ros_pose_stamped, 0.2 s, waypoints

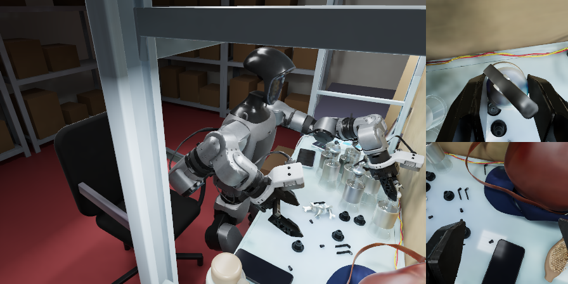R 230 -279 223, 70 33 -63, 37 -93 -8, 80. L 416 33 153, 55 -5 -83, -10 -100 -1, 35. Camera 307 -717 610, -48 75 -46, 84 54 0
right_pose: {position: {x: 0.2303, y: -0.2786, z: 0.2226}, orientation: {x: -0.889, y: -0.153, z: -0.415, w: 0.114}}
right_gripper: {position: 0.0798}
left_pose: {position: {x: 0.4163, y: 0.0326, z: 0.1528}, orientation: {x: 0.956, y: -0.048, z: 0.290, w: 0.011}}
left_gripper: {position: 0.0345}

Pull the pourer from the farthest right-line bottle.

right_pose: {position: {x: 0.2303, y: -0.2784, z: 0.2226}, orientation: {x: -0.889, y: -0.153, z: -0.415, w: 0.115}}
left_pose: {position: {x: 0.4074, y: 0.0196, z: 0.1529}, orientation: {x: 0.955, y: -0.051, z: 0.290, w: 0.013}}
left_gripper: {position: 0.0000}
